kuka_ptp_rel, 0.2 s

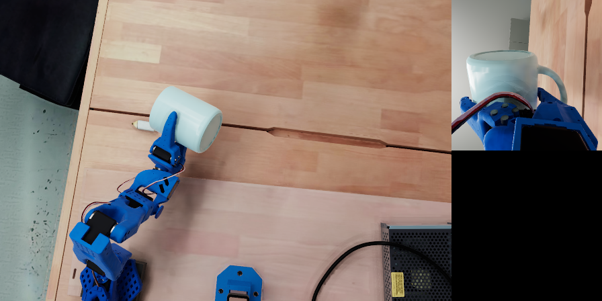R joints 17 25 52 -68 10, 278 -86 99, 94 -29 -15, -18 -8 -98, 82. Camera 168 -233 853, 10 10 -99, 20 -98 -8

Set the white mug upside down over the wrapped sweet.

PTP_REL {A1 -2.71, A2 0.74, A3 1.01, A4 -0.89, A5 17.33}
GRIP(63.0)
